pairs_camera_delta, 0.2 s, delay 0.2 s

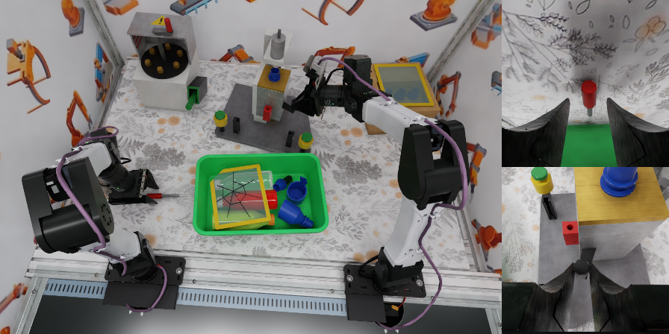R 129 -187 895, -87 -15 47, 38 -81 44, 17. L -288 82 893, 13 46 88, -2 -89 46, 44. Camera 850, 1 -47 -88

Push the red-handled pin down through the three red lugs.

R: position x=-6 y=+0 z=+2 rotation rx=+0.1 ry=+0.2 rz=-0.4 grip=-14 | L: position x=-1 y=+3 z=+12 rotation rx=-0.7 ry=+0.4 rz=-0.2 grip=+1
